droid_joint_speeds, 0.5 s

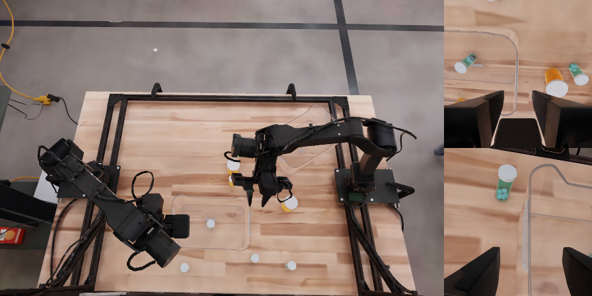R joints -3 104 81 -58 -45 -95, -100 -89 167, -70 14 -69, 0 98 21, 37. L joints -39 102 92 -81 -11 -130, -176 186 177, 17 -10 -98, -1 99 -10, 33. Camera -302 8 1034, 40 1 -92, 2 -100 0

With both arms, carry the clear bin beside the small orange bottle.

[-0.04, 0.01, 0.05, -0.08, -0.02, -0.07, 0.54, -0.02, 0.01, 0.07, -0.06, 0.00, -0.01, 0.57]
